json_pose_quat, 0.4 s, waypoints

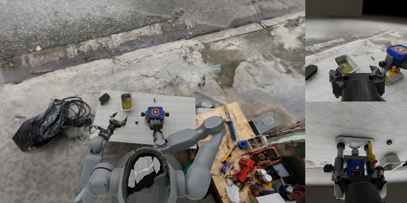R 423 -8 361, 80 17 -58, -21 98 0, 74. L 418 239 410, 83 -31 -46, -32 -95 6, 87. Camera 61 -6 1553, 39 2 -92, 8 -100 1
{"right": {"position": [0.423, -0.008, 0.361], "rotation": [0.457, -0.091, 0.883, 0.049], "gripper": 0.074}, "left": {"position": [0.418, 0.239, 0.410], "rotation": [0.110, 0.845, -0.121, 0.509], "gripper": 0.087}}

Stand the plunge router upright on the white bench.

{"right": {"position": [0.396, -0.021, 0.373], "rotation": [0.449, -0.169, 0.873, 0.086], "gripper": 0.073}, "left": {"position": [0.407, 0.183, 0.426], "rotation": [0.119, 0.885, -0.130, 0.431], "gripper": 0.073}}
